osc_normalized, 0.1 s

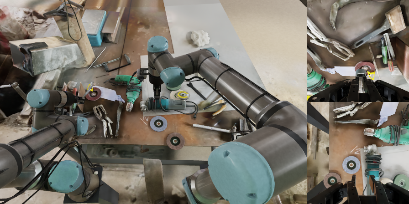R 375 -39 231, 0 0 -100, 100 -4 0, 35. L 421 380 141, 55 -17 -82, 30 95 0, 11. Camera -160 -17 969, 55 0 -83, -2 -100 -1

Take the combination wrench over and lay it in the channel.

[0.000, 0.000, 0.000, 0.000, 0.000, 0.000, 0.18, -0.016, 0.040, 0.004, -0.003, -0.007, 0.041, 1.00]
